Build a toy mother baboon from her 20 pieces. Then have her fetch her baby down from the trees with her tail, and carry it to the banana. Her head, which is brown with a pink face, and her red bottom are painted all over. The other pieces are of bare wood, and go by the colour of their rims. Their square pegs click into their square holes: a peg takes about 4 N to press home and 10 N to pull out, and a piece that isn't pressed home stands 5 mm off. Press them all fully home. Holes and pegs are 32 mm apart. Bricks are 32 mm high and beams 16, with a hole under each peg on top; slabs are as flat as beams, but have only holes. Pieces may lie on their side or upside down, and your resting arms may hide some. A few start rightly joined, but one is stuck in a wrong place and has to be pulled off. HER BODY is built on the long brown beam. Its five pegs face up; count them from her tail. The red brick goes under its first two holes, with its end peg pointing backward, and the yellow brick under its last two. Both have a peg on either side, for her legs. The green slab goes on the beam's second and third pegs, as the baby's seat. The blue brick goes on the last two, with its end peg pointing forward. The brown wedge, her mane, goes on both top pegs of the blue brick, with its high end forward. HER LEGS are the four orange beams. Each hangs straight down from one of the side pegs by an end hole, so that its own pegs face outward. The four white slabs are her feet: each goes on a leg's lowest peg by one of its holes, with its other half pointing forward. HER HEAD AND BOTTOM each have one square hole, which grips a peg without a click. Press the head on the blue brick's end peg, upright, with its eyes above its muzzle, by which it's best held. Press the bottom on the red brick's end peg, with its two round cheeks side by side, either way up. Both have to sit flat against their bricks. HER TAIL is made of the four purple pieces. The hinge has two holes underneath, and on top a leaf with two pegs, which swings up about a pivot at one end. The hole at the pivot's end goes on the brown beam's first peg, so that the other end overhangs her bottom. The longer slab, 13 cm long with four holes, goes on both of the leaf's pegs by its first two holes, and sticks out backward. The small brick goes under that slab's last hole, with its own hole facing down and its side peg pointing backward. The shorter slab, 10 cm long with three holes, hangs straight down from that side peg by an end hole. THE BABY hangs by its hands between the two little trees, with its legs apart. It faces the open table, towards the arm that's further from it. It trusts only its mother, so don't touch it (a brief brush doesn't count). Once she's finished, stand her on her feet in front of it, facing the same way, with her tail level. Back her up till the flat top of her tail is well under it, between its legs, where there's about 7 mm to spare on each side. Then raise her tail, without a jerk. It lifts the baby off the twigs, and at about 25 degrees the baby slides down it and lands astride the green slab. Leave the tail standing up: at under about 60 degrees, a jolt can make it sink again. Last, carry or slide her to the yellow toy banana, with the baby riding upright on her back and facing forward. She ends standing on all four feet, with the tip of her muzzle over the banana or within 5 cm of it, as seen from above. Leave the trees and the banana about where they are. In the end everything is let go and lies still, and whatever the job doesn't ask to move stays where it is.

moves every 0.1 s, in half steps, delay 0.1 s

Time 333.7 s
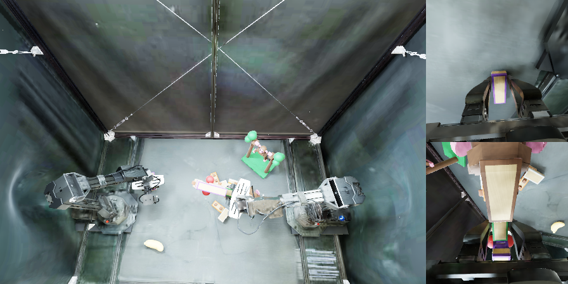C563 R518755321478588542467534412031 L423809340498600496403497478030

L556418508502482478490
L583402505499470465490
L603392500498464454490
L614380492493462449490
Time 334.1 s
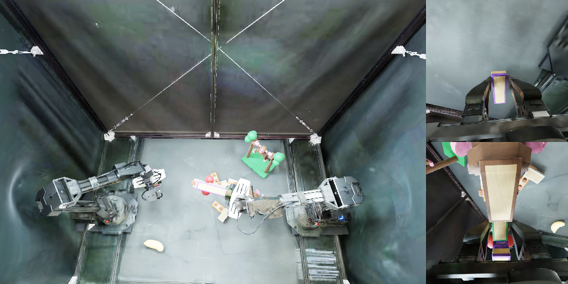C563 R517755321478588542467534412031 L434796340515599497408513462030

L617370487490462444490
L610362481485464445490
L603354477482466444490
L592346470477470444490
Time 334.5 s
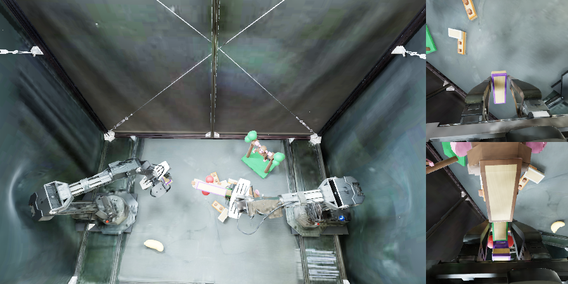C563 R517755321478588542467534412031 L452775337546589496428534440030

L583342466475472444490
L570338460473476445490
L561334456470480447490
L549342453469484451490
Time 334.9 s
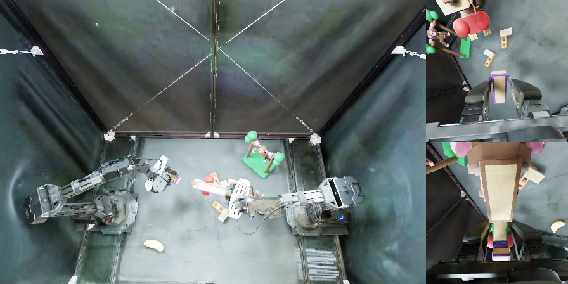C563 R517755321478588542467534412031 L465747329573567492454541421030

L544348451469488453490
L542380457475494460490
L543408464481496468490
L541446476489498480490
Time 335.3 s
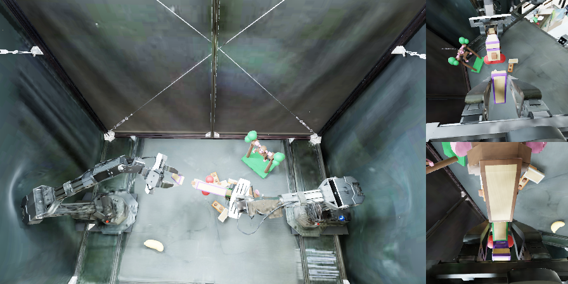C563 R517755321478588542467534412031 L471731323585551488465537414030

L541470484493500488490
L535486493498500493490
L528490497
L519488497
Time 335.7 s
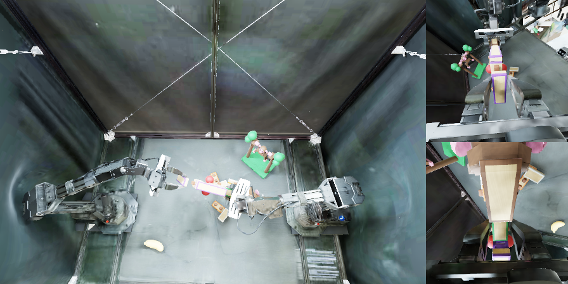C563 R517755321478588542467534412031 L476729321587547487467537413030

L515488498
L511488499
L511486499
L511486499
